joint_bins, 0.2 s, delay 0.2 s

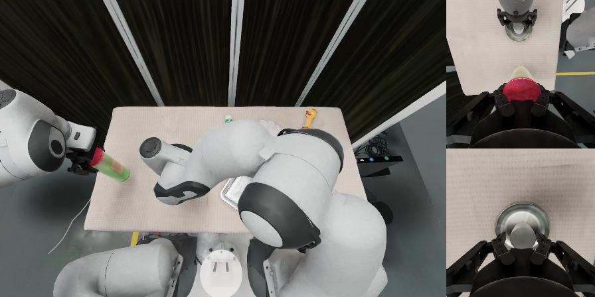R joints 28 33 26 -120 -27 147 120, 324 232 31, 1 1 -100, -100 1 -1, 72. L joints 13 -31 19 -154 12 124 68, 311 448 251, 0 0 -100, -100 0 0, 66. Camera 103 6 882, 40 2 -92, 5 -100 0

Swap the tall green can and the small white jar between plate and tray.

113 102 137 120 150 114 107 217 128 128 128 128 128 128 128 78
